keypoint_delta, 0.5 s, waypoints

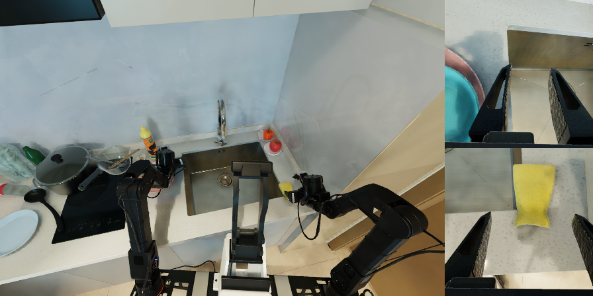R 324 789 410, -10 75 66, 99 0 15, 72. L -233 775 591, 6 52 85, 96 -28 10, 30. Camera 883, 0 76 65, 100 1 0

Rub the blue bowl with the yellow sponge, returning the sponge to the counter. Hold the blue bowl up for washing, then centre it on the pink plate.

R498507508507504497498503494 L443492483492519489499509492
